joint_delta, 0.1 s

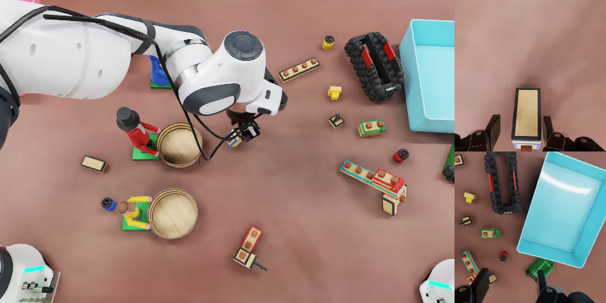R joints 9 3 1 -94 -4 89 -4, 529 -456 421, -13 -9 -99, 26 -97 5, 52. L joints -39 39 -18 -101 17 137 -7, 389 -3 54, 0 1 -100, -85 -53 -1, 46. Camera -4 -1 896, 36 3 -93, 3 -100 -2

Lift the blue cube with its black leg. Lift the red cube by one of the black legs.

R521470522432473540466499 L516436479491466426498499
